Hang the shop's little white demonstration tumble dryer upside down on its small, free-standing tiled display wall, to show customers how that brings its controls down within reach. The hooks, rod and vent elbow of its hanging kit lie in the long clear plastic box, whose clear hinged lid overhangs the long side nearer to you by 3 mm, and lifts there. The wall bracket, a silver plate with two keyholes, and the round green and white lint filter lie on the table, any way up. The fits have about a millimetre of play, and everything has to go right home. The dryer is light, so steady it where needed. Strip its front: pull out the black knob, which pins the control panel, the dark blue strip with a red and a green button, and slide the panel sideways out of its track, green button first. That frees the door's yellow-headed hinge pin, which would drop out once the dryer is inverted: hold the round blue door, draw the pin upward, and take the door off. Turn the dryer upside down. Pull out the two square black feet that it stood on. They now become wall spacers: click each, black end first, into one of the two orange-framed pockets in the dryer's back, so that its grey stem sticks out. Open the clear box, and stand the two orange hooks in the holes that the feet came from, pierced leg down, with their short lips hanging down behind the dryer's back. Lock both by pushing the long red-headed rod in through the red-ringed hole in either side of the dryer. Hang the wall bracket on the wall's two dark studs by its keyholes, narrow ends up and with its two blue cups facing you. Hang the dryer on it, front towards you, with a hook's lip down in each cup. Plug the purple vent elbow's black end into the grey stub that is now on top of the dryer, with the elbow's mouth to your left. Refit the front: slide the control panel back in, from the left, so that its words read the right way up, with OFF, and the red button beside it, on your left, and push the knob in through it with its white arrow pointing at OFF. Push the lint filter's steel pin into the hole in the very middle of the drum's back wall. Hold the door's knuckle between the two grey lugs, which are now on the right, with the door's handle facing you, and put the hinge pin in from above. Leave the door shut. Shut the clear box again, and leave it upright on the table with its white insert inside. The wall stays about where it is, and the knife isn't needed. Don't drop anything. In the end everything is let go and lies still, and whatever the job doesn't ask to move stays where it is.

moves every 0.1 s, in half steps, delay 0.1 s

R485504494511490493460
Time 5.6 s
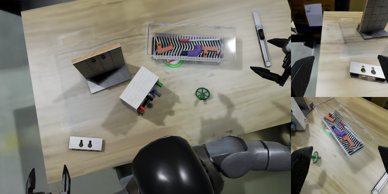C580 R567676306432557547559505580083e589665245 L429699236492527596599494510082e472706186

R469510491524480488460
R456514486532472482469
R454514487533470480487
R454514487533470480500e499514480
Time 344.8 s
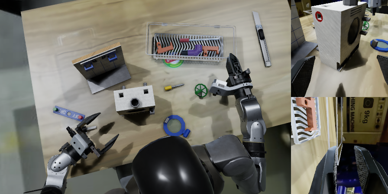C580 R559710317480517596501402518021e567701227 L468712266575514565566498425080e434677203

R504472512490500503500
R504472508
R500482504
R502490501
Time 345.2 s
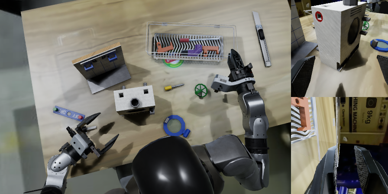C580 R559707319480522595501403523021e569701229 L468712266575514565566498425080e434677203

R502492501
R500492500
R499494502
R499494502
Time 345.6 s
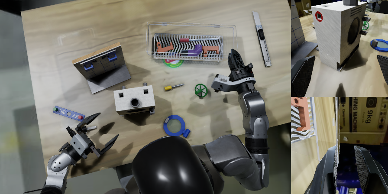C580 R559707319480522595502403523021e569701230 L468712266575514565566498425080e434677203

R500494500
R500494500
R500494500
R499494502
R499494502
R500494500
R500494500
R501470515496500500500
R499446532487498501500
R501430548482500502500
R505434549479502505500
R509446555479504505500
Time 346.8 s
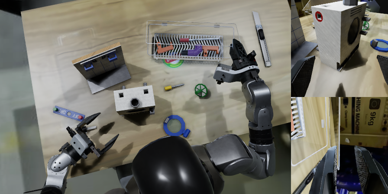C580 R559698325478530593500405531021e574699239 L468712266575514565566498425080e434677203

R512454560479504505500
R515470563476504506500
R514480559479504505500
R512492541483504504500
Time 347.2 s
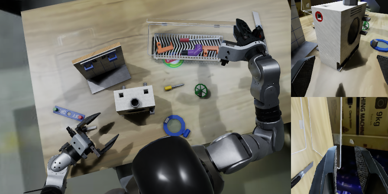C580 R559690336478540589501409541021e577694255 L468712266575514565566498425080e434677203

R511496534488504504500
R508496531490502503500
R507492533492502504500
R505496521495502502500
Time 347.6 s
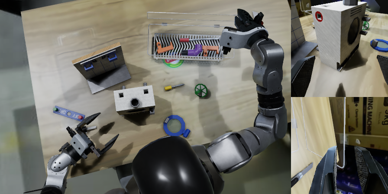C580 R560689342479547586502413549021e578689262 L468712266575514565566498425080e434677203

R504496518495502502500
R504494517
R504490518
R504490517499500502500
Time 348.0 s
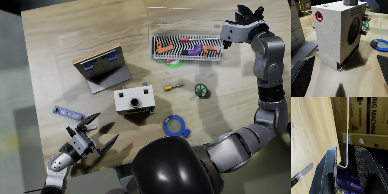C580 R561690345479551584503415552021e577687266 L468712266575514565566498425080e434677203

R502488518
R502486518499500502500
R503490516
R502490511
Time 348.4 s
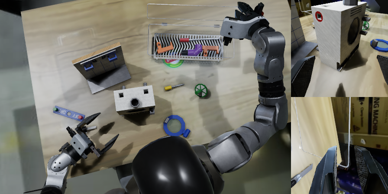C580 R561690347479552583503416554021e577686268 L468712266575514565566498425080e434677203

R502488507
R500484504
R500482504
R500484504
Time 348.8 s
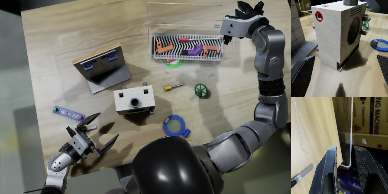C580 R561691348479553582503417555021e577685268 L468712266575514565566498425080e434677203

R500484504
R500484504
R500484504
R500484504
R500486504
R501490503
R501494503
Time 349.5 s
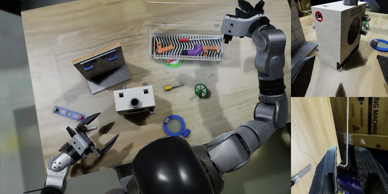C580 R561690348479552583504416554021e577685269 L468712266575514565566498425080e434677203

R502496501
R500496500
R500496500
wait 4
R505484474
R511470448
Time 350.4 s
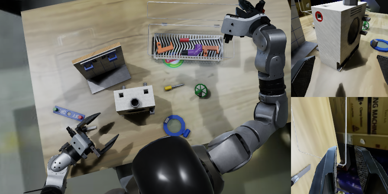C580 R561689348479552583504416554021e577685268 L468712266575514565566498425080e434677203

R509468448
R502474443497500503506
R499476434495500502506
R498476420493498502500
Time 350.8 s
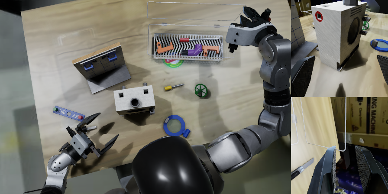C580 R562684339478553582503416554024e579685263 L468712266575514565566498425080e434677203

R499480446
R470482476485494505500
R446486495469490508500
R424490497458486510500e505416549
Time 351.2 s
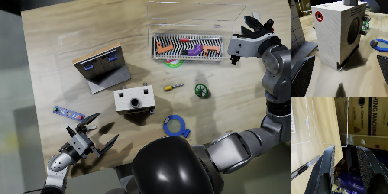C580 R559679331475555579502418558026e581684261 L468712266575514565566498425080e434677203

R425506495452486510500e501408543
R451516494462492509500
R451520494464492510500
R441518491463488508500
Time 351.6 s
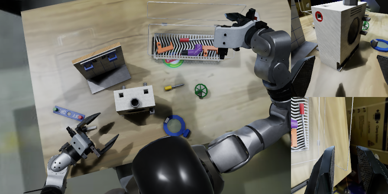C580 R546676330466570563498432574026e581670269 L468712266575514565566498425080e434677203

R453516493469490503500
R456530488465490502500e485440511
R446538484462486499500e479438516
R458528486470488500500
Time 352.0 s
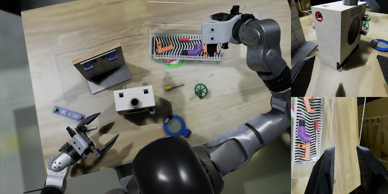C580 R536677328460578548491444583026e578662273 L468712266575514565566498425080e434677203

R466560483463490497500
R469578480459488489500
R477578483463488484500
R509596488464496476500
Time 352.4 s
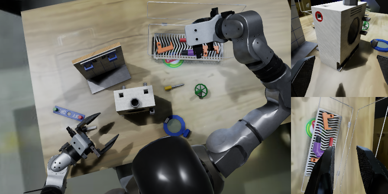C580 R526683324456585527480461590026e573659278 L468712266575514565566498425080e434677203

R519582494474500478500
R531566503480504484500
R548560509483512487500e504498495
R562562512485516488500e508496490
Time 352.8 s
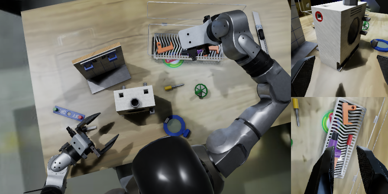C580 R529697323466593513476478595026e571663281 L468712266575514565566498425080e434677203

R545546506488512493500
R545538511488514498500
R556534515488520498500
R566538516488524498500
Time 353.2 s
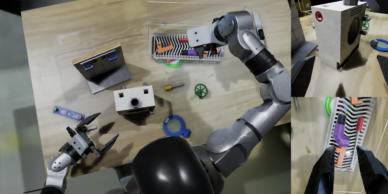C580 R538705324472596508483487598026e572663280 L468712266575514565566498425080e434677203

R551528513490520498500
R545520511491516501500
R539516510491514501500
R538516508491514501500
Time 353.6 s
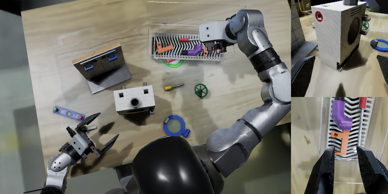C580 R547709326474596506494492600026e573664280 L468712266575514565566498425080e434677203

R530516505494512500500
R528512506496510499500e497494503
R522510504496508499500e496494505
R520510503494508500500
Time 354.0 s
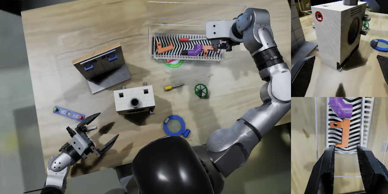C580 R551711327474596504500496600026e572664280 L468712266575514565566498425080e434677203

R518510503496508500500
R516506504496506500500
R514506503496506500500
R514508503496506500500
